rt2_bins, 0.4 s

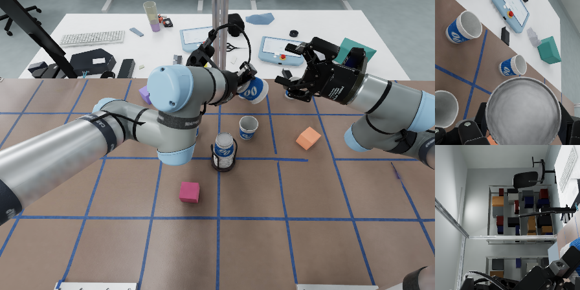R 606 -150 426, 49 87 0, -1 0 -100, 87. L 636 -75 333, 65 -53 -54, 14 -62 77, 62. Camera 201 0 734, 49 0 -87, 1 -100 0

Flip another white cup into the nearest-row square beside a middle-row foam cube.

0 128 128 128 128 128 128 0 122 139 166 55 114 108 77
